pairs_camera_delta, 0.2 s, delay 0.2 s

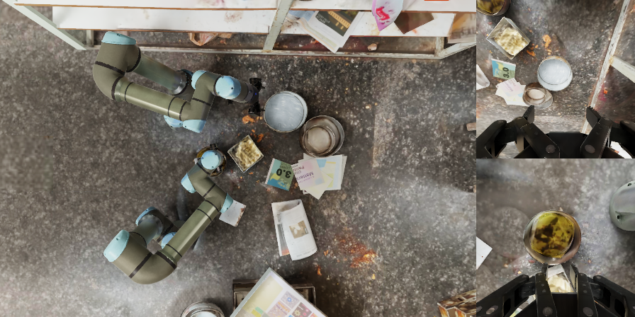R -97 -4 1831, 4 -4 100, -23 -97 -3, 40. L 101 -244 1577, 46 0 89, 3 -100 -2, 87. Camera 1995, 3 3 -100

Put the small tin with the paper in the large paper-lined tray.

R: position x=-54 y=-55 z=+36 rotation rx=-0.7 ry=-3.7 rz=-2.0 grip=-1
